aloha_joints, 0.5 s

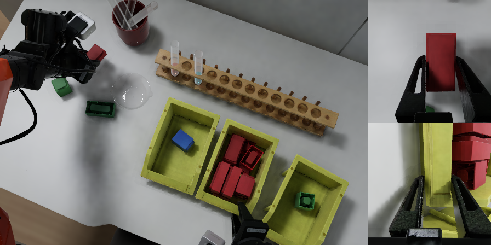R joints 46 124 -20 -73 -13 -62, 285 -44 43, 66 46 -59, 66 3 75, 27. L joints 12 123 -65 -4 -16 21, 457 392 58, 56 -12 -82, -21 -98 0, 31. Camera 178 29 937, 25 12 -96, 42 -91 0
[0.210, 2.150, -1.138, -0.071, -0.281, 0.363, 0.32, 0.808, 2.162, -0.345, -1.268, -0.222, -1.085, 0.28]

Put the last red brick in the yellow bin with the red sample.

[-0.004, 1.790, -1.170, 0.245, -0.112, 0.132, 0.20, 0.808, 2.162, -0.345, -1.268, -0.222, -1.085, 0.14]
